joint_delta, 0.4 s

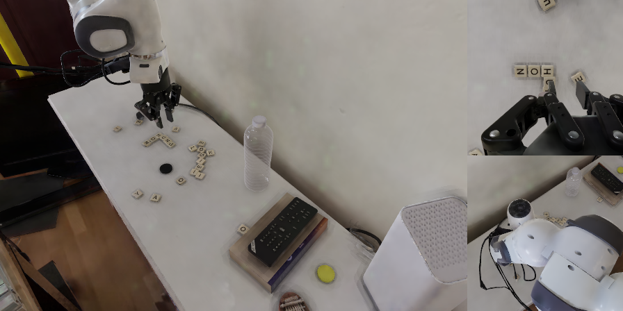R joints 22 41 -15 -125 36 163 66, 524 24 52, 0 0 -100, 100 2 0, 34. Camera 177 -588 575, 51 50 -70, 69 -73 -3

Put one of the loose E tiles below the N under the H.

R550526449543547452710499
